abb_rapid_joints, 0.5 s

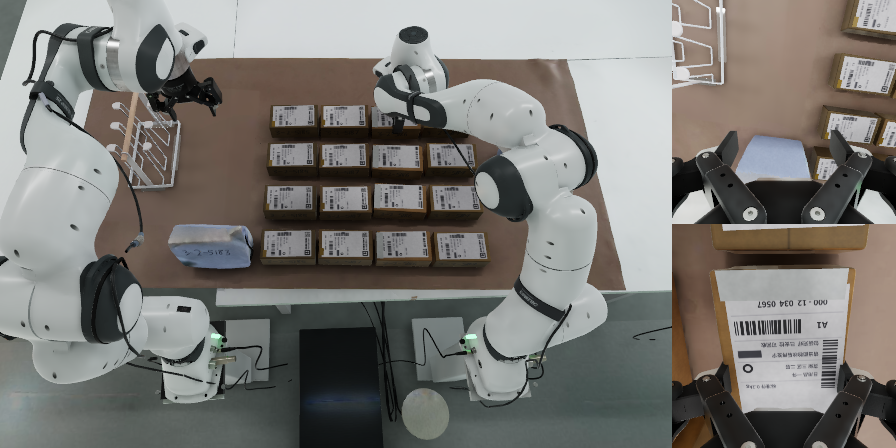R joints 15 30 4 -93 -3 125 -65, 638 -166 34, -1 1 -100, 100 -3 -1, 79. L joints -4 -19 -8 -114 -3 98 -15, 460 343 318, 0 0 -100, 13 -99 0, 88. Camera -140 10 1135, 37 1 -93, -1 -100 -1
T_ROB_R: MoveAbsJ [15.1,30.4,4.2,-92.9,-3.2,125.3,-65.1], vmax, fine, tool0;
T_ROB_R: g_MoveTo 79.0;
T_ROB_L: MoveAbsJ [-3.8,-19.3,-8.1,-114.3,-2.9,97.8,-15.1], vmax, fine, tool0;
T_ROB_L: g_MoveTo 88.0;

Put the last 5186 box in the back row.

T_ROB_R: MoveAbsJ [15.1,30.7,4.2,-93.0,-3.3,125.9,-64.8], vmax, fine, tool0;
T_ROB_R: g_MoveTo 88.4;
T_ROB_L: g_MoveTo 88.4;
